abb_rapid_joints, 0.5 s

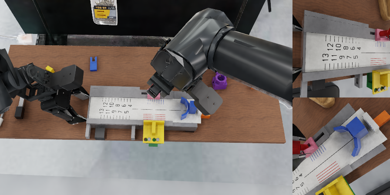R joints -85 -15 107 -68 90 -54 -2, 523 -32 187, 16 24 -96, -82 58 1, 23. L joints -69 44 -105 -74 40 7 -42, 483 165 121, 2 -57 -82, -100 -4 0, 62. Camera 144 -27 936, 42 2 -91, 5 -100 0
T_ROB_R: MoveAbsJ [-85.2,-15.2,106.7,-68.4,89.7,-53.9,-1.6], vmax, fine, tool0;
T_ROB_R: g_MoveTo 23.4;
T_ROB_L: MoveAbsJ [-69.0,43.9,-104.8,-74.3,39.7,7.0,-42.3], vmax, fine, tool0;
T_ROB_L: g_MoveTo 62.2;

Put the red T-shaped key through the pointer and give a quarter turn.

T_ROB_R: MoveAbsJ [-89.4,-13.8,117.2,-69.7,111.0,-41.6,-27.1], vmax, fine, tool0;
T_ROB_R: g_MoveTo 0.0;
T_ROB_L: g_MoveTo 61.4;
